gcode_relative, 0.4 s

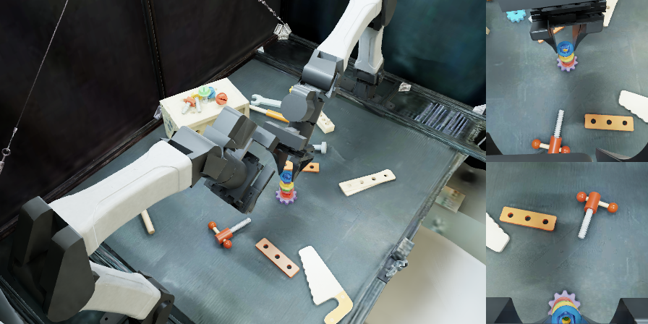R -24 16 83, -3 57 -82, 100 4 0, 30. L -14 197 155, -4 -57 -82, -100 7 0, 58. Camera -329 597 833, 41 -54 -74, -79 -61 0

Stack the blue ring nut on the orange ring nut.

T1 G91 G1 X0.1 Y-0.7 Z0.0 A0.0 B0.5 C-0.4 S58.7
T2 G91 G1 X-0.1 Y-0.8 Z0.3 A-0.3 B0.0 C-0.1 S58.3
